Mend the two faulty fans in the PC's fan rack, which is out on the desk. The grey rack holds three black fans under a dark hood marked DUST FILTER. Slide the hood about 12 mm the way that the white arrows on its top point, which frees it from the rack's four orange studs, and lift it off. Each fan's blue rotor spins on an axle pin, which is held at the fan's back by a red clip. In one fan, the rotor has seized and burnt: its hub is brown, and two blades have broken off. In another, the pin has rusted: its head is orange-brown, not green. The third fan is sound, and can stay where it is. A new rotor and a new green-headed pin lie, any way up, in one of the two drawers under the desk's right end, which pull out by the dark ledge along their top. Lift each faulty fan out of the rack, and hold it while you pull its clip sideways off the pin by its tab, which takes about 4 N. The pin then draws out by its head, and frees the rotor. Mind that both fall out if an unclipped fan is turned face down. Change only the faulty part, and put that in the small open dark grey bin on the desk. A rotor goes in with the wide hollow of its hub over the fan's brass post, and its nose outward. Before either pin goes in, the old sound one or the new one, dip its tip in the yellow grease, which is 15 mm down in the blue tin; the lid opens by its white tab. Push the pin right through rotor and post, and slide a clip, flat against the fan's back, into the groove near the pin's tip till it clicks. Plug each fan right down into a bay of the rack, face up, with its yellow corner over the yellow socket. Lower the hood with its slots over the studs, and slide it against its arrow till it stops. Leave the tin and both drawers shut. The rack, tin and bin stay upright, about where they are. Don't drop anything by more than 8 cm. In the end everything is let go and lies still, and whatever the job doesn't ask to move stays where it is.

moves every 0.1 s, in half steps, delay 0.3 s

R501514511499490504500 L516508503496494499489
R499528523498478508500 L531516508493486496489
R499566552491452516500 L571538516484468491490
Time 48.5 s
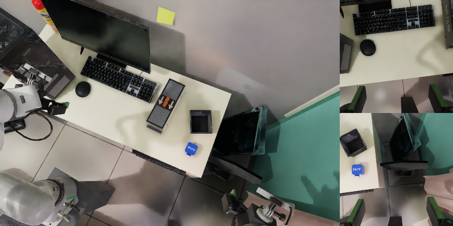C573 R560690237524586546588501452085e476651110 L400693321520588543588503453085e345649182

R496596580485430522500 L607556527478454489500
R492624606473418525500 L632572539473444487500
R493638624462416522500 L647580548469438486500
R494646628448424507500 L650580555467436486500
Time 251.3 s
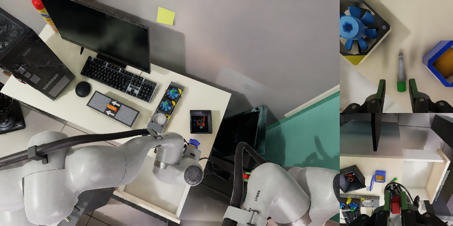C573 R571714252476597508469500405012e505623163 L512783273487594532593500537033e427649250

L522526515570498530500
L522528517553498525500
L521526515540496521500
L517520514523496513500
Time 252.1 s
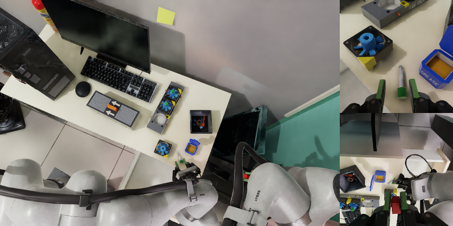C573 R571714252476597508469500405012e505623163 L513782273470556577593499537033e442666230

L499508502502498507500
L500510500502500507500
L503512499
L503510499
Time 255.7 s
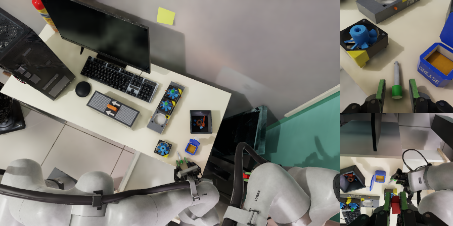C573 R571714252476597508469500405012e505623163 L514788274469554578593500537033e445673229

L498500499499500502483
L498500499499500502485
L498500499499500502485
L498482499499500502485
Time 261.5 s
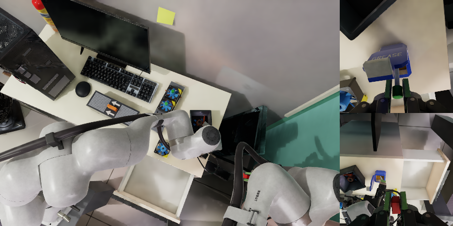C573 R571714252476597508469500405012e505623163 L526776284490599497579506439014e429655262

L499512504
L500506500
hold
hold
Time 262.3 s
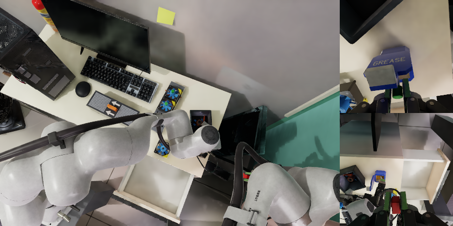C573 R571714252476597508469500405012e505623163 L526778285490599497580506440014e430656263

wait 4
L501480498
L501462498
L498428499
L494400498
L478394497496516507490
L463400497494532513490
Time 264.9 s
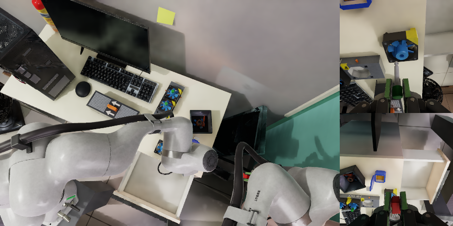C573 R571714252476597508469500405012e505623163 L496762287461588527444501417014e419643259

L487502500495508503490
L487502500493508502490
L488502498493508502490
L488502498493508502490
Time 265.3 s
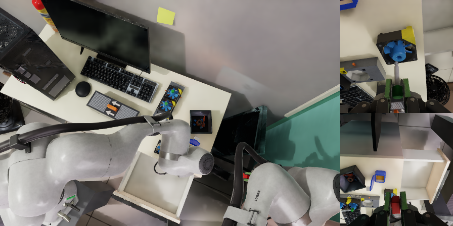C573 R571714252476597508469500405012e505623163 L495764287461588528442500419014e419643259

L488500498496504501490
L490498497
L493496496
L497496497
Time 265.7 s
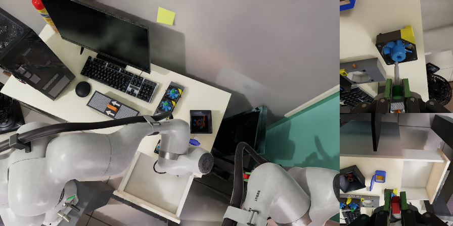C573 R571714252476597508469500405012e505623163 L494764288461588528440498420014e418643259

L499498496
hold
hold
hold
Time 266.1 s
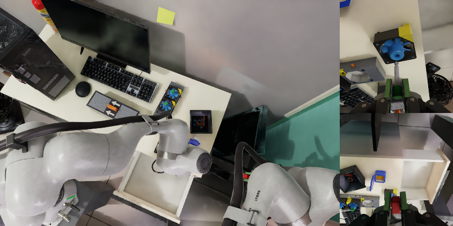C573 R571714252476597508469500405012e505623163 L493764288461588528439498421014e417642259

hold
hold
hold
hold
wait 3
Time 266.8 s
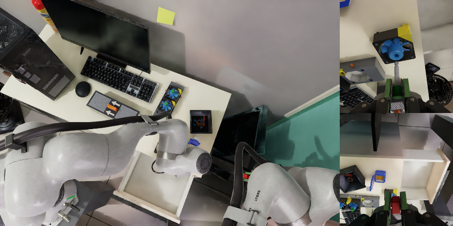C573 R571714252476597508469500405012e505623163 L493764287461588527439498420014e417642259

L502506501502500501490
L502510501503502503490
L499516502505502504490
L499522502507502504490
L501530503507502504490
L503534505508502502490
L506534508508502502490
L507532511510500501490
L507524513510500501490
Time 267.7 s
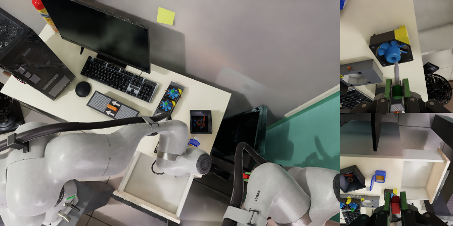C573 R571714252476597508469500405012e505623163 L493766286460588526439496421014e418643259

L507524513510500501490
L507524513508500500490
L507524513508500500490
L507524513508500500490
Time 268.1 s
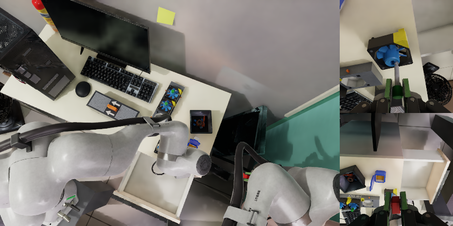C573 R571714252476597508469500405012e505623163 L493767286460588527439496421014e419644259

L507524513508500500490
L505522510506500500490
L505522510
L505522510
L505522510
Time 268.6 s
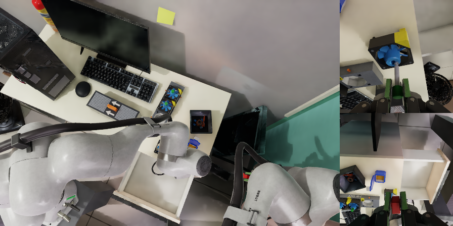C573 R571714252476597508469500405012e505623163 L493767286460587528439497421014e419644259

L505522510
L505522510
L503522509
L504522508
L503514505
L505500504
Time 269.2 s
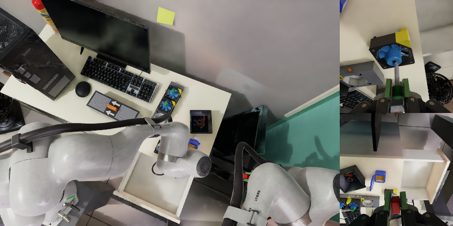C573 R571714252476597508469500405012e505623163 L493768286460587529439498421014e419644259

L506488502
L508484502
L505484504
L499486502
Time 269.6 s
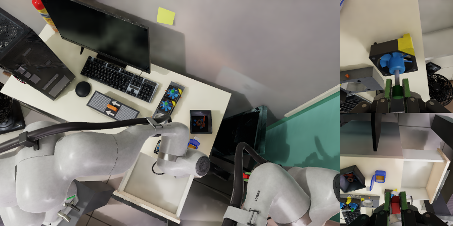C573 R571714252476597508469500405012e505623163 L493772287460587529439498421014e421646260

L495490503
L493492502
L494492500
L494494500
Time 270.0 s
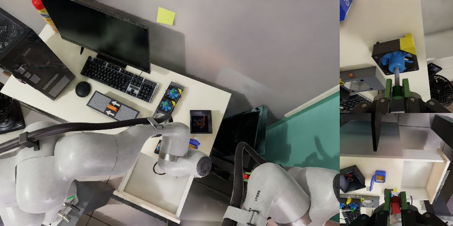C573 R571714252476597508469500405012e505623163 L494771287461587529439499421014e421646260

L496496499
L496498499
hold
hold
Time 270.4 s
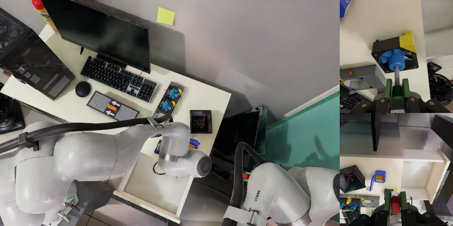C573 R571714252476597508469500405012e505623163 L494770287460587530439499421014e421646260

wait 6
L498508499
L498512499
L500522500
L502530501
L504538501
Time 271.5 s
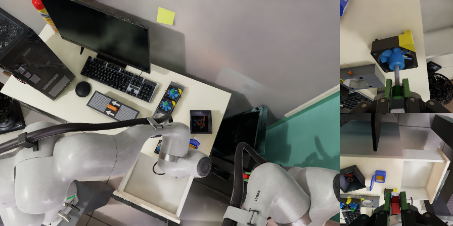C573 R571714252476597508469500405012e505623163 L493770287460586530439499421014e421645260

L506546500
L509548499
L511548499
L513538500
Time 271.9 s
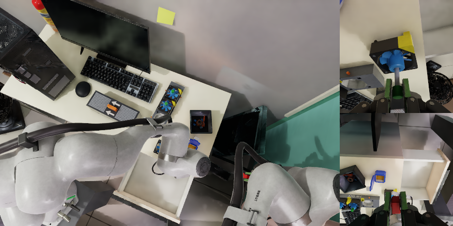C573 R571714252476597508469500405012e505623163 L492772287459586530439498421014e421646260

L515530498
L515522498
L517518499
L517518499
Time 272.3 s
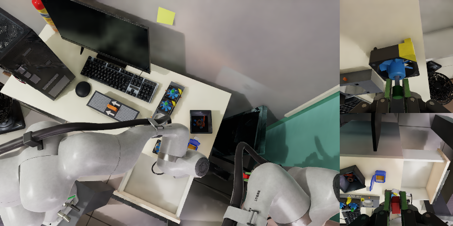C573 R571714252476597508469500405012e505623163 L491775287459586530438498421014e422647261

L517518499
L515516500
L513514500
L510508501
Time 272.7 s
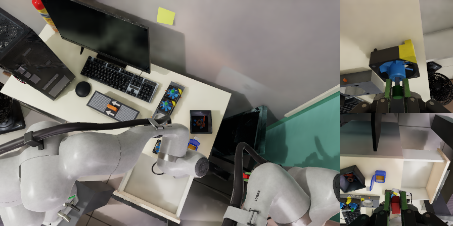C573 R571714252476597508469500405012e505623163 L492776287459586530438498421014e423647261

L508502502
L508498502
L504498501
hold
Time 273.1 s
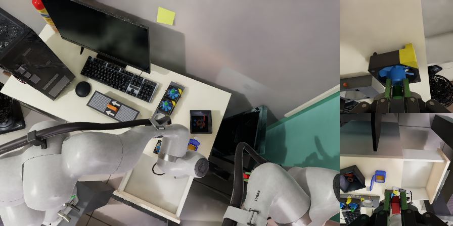C573 R571714252476597508469500405012e505623163 L493778287460587530439499421014e423648261

hold
hold
hold
L498498499499500502531
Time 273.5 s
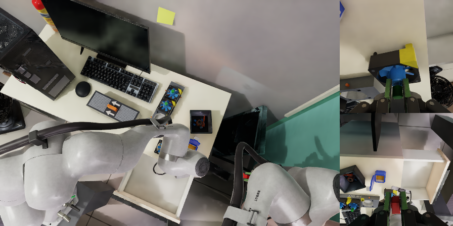C573 R571714252476597508469500405012e505623163 L493778287460587530439499421014e424649262

L498498499499500502531
L498498499499500502531
L498498499501500503520
L496488499497496495540
L496478499493492487540
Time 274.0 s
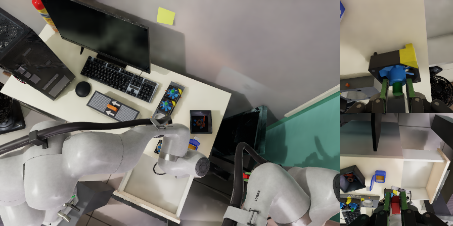C573 R571714252476597508469500405012e505623163 L494778287460587530439499421037e424649262

L494482500480480464540
L489486501467470444529
L476490503461466436517
L459488504463466438500
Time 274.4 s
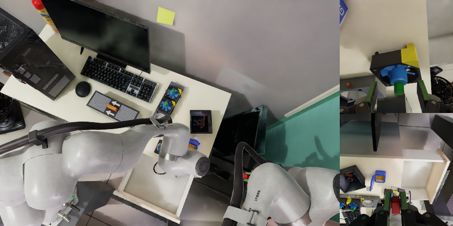C573 R571714252476597508469500405012e505623163 L495778288462588528440500420062e422648262

L455486497473474452500
L459486489482482465500
L469484480490490478500
L479484479495496488500
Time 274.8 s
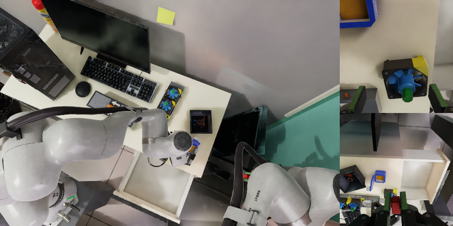C573 R571714252476597508469500405012e505623163 L497779290488599507455500411085e413642267

L483482482498500493500
L485482487498500493500
L484484491
L483484493
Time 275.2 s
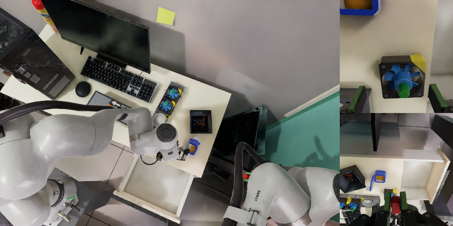C573 R571714252476597508469500405012e505623163 L494779289497600501460500408085e407639267

L480486496
L482490497
L489494496
L497500497
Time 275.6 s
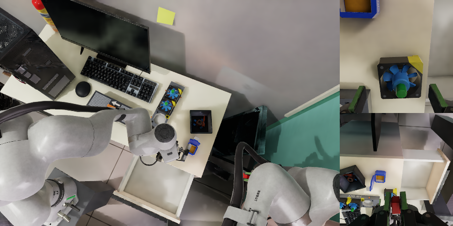C573 R571714252476597508469500405012e505623163 L494777289500600500460500408085e406638266

L503502497
L506504500
L506504500
L506504500
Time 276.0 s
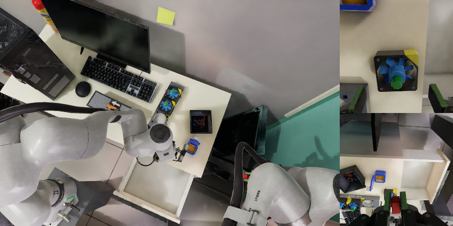C573 R571714252476597508469500405012e505623163 L492776288500600500460501408085e405637265

L506504500
L506504502
L506504502
L506504502
L506504502
L506522500
L508538500
L508554502
L506566506
L505558510
L507548511
L508528509505498504500
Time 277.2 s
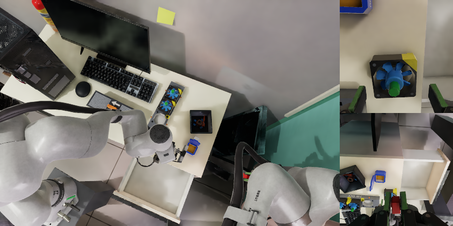C573 R571714252476597508469500405012e505623163 L492781287501600498460499408085e406639267

L508514509508496502500
L508504509508496502500
L505500510508496502500
L503502509508498502500
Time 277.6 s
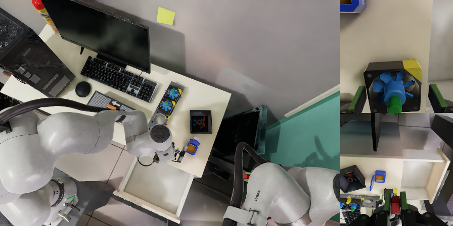C573 R571714252476597508469500405012e505623163 L492787287501600497459497409085e409642270

L501502511508498502500
L500502508506498502500
L501502504
hold
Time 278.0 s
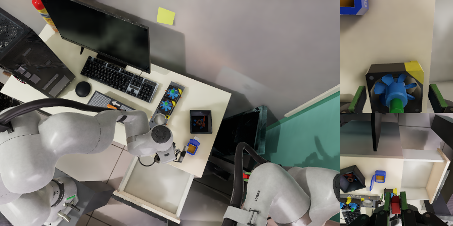C573 R571714252476597508469500405012e505623163 L493787288501600498460499409085e410642270

hold
hold
hold
L498500499499500502460
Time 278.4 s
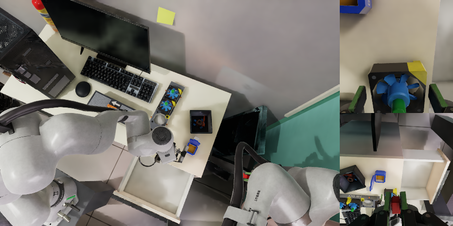C573 R571714252476597508469500405012e505623163 L493787288500600500460500408085e410642270

L500500500499500502460
L498500499499500502460
L498500499499500502460
L498500499500500500460
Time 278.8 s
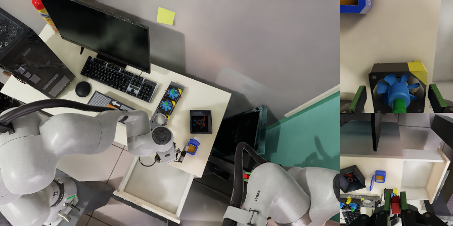C573 R571714252476597508469500405012e505623163 L493787288500600500460500408072e410642270

L498500499500500500460
R484508510502500513490 L497492497
R469516518507500525490 L495484496
R439532535516500549490 L493466496
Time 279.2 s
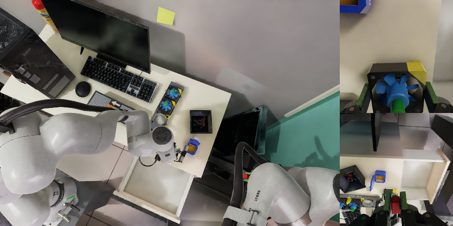C573 R571714252476597508469500405012e505623163 L493787288500600500460500408072e410642270

R422548549523498568490 L493450496
R413562559526496579490 L493418496
R411570565526496584490 L492390498
R410572568528496586490 L483352501
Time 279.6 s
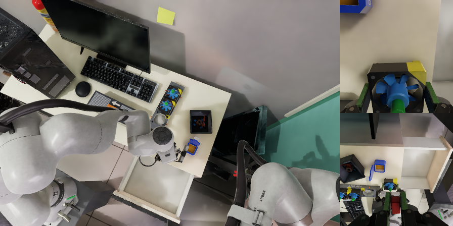C573 R561715255458590515467501405012e508624165 L493786288500600500460500408072e409641269

R409570570528496586490 L472326504500500500490
R409568570528496586490 L451316510501498498490
R412566569528498586490 L435314515501496498490
R407562570527498582490 L426326517503496499490
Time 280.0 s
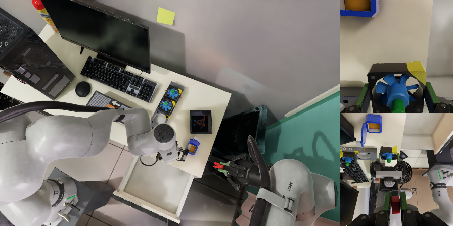C573 R547722262428564525468500405012e517625174 L494774288499600500462499407072e404637265

R404560573528498580490 L418342514503496499490
R400550574524498566490 L422366507503496499490
R396540571519498552490 L429386505501496496490
R396524564515500534490 L441410503
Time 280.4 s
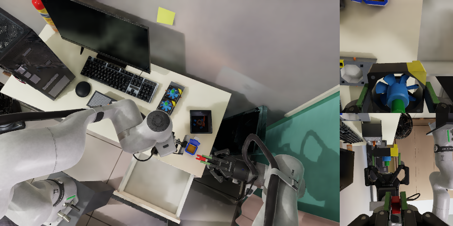C573 R528731272407518531468499405012e531633193 L488745293498600500466499406072e391628249

R394508557511500520490 L447428502
R397496550507500511490 L458450500499500496490
R397492541 L468464496
R410496533 L477480493
